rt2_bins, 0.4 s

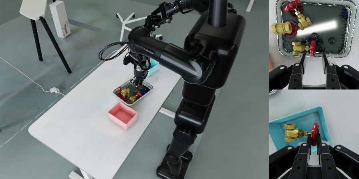R 448 -261 112, 14 15 -98, 81 -59 3, 13. L 339 41 103, 11 -7 -99, -23 -97 4, 35. Camera -94 826 956, 36 -61 -70, -87 -49 -2

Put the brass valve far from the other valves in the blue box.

0 129 128 94 128 128 128 255 128 128 95 128 128 128 155
